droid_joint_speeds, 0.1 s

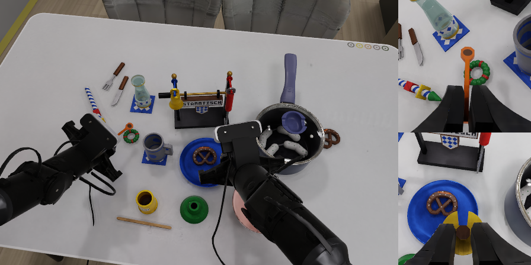R joints 37 94 -63 -30 25 40, 374 -67 153, 63 22 -75, 33 -94 1, 11. L joints -10 95 -43 3 -7 29, 408 214 94, 74 -14 -66, -51 -76 -41, 4. Camera 116 -37 698, 49 7 -87, 14 -99 0

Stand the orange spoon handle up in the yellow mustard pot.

[-0.15, -0.05, 0.02, 0.03, -0.04, -0.03, 1.00, -0.16, -0.25, -0.19, 0.50, 0.62, 0.09, 1.00]
